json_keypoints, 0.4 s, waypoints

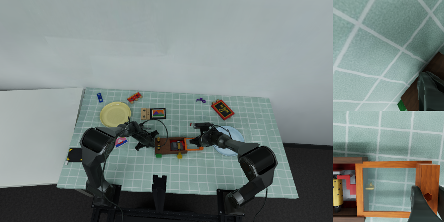R 279 -160 45, 26 2 -96, 11 -99 1, 19. L 258 100 21, 3 -43 -90, 56 -74 37, 0. Camera -141 30 1025, 53 1 -85, 6 -100 3
{"right": {"points": [247.5, -162.3, 160.5, 277.0, -140.2, 44.7, 281.2, -178.9, 44.9]}, "left": {"points": [254.4, 150.6, 129.7, 263.8, 92.2, 24.9, 252.6, 107.0, 17.5]}}

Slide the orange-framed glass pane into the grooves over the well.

{"right": {"points": [244.9, -147.3, 160.2, 274.9, -130.9, 44.4, 277.9, -157.7, 44.5]}, "left": {"points": [254.4, 150.8, 129.7, 263.8, 92.3, 24.9, 252.6, 107.2, 17.5]}}
